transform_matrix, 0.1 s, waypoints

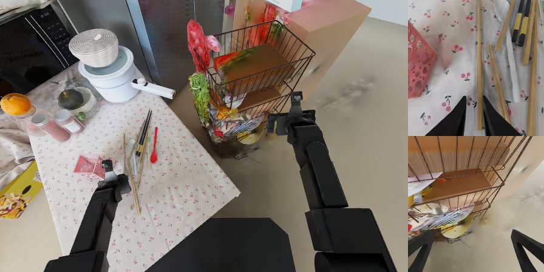R 606 -261 209, 83 -7 -56, 1 -99 14, 99. L 444 363 13, 64 15 -76, 23 -97 0, 20. Base. Camera 218 27 733, 50 0 -86, 0 -100 0
right matrix: 0.561 0.007 0.828 0.606 0.120 -0.990 -0.073 -0.261 0.819 0.140 -0.556 0.209; gripper: 0.099
left matrix: 0.735 0.229 0.638 0.444 0.171 -0.973 0.153 0.363 0.656 -0.003 -0.755 0.013; gripper: 0.020
base: 0.000 0.000 0.000

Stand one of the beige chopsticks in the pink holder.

left matrix: 0.736 0.229 0.637 0.444 0.171 -0.973 0.153 0.362 0.655 -0.003 -0.755 0.013; gripper: 0.000
